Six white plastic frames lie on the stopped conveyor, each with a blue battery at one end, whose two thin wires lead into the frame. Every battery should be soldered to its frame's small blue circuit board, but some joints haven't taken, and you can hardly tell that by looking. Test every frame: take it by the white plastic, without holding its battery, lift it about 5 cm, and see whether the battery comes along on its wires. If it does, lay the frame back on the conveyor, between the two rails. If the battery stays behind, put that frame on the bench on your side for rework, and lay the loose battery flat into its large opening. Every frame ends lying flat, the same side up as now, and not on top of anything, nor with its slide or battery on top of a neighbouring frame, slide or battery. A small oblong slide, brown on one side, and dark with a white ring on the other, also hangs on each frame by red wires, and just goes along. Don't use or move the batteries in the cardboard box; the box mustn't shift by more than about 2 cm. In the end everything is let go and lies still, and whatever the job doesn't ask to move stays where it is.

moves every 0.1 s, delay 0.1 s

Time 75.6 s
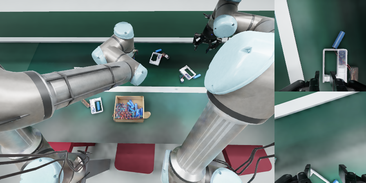C565 R589664393500600500595500467060 L484679364500600500524500597024

L491534503
L493534502
L495528501
L497523500
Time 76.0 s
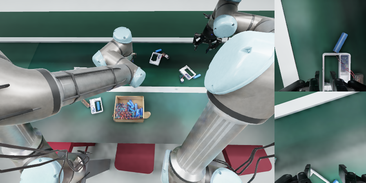C565 R589664393500600500595500467060 L482686364500600500524500597024

L498515500500500500476
L498509500500500500476
L499505500500500500476
L499502500
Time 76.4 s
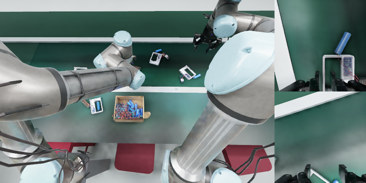C565 R589664393500600500595500467060 L482690365500600500525500597015

L499495499500500500485
L499489499
L499475499
L499461499
